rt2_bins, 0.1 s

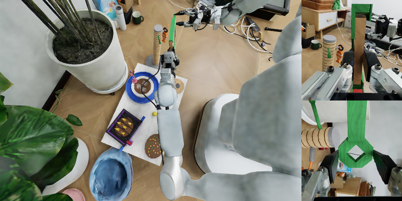R 441 -507 484, 96 20 -20, 22 -6 97, 54. L 404 -286 506, 18 -98 -11, -96 -20 21, 12. Camera 357 189 1068, 10 -27 -96, -94 -33 0

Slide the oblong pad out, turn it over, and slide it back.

0 128 128 128 128 128 128 222 126 132 128 128 128 128 255
